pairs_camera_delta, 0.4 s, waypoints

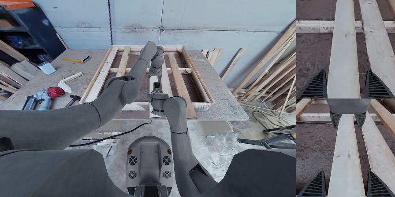R 51 -26 683, 1 -13 99, 100 2 -1, 101. L 60 -200 819, 1 14 99, 100 1 -2, 100. Base. Head 0 54. Camera 667, 0 -59 -81

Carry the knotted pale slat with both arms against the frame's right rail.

R: position x=+1 y=+4 z=+11 rotation rx=+0.1 ry=+0.2 rz=+0.0 grip=+1 | L: position x=+0 y=+6 z=+11 rotation rx=+0.1 ry=-0.2 rz=+0.2 grip=+2 | base forward=+0 left=+0 turn_left=+0.0
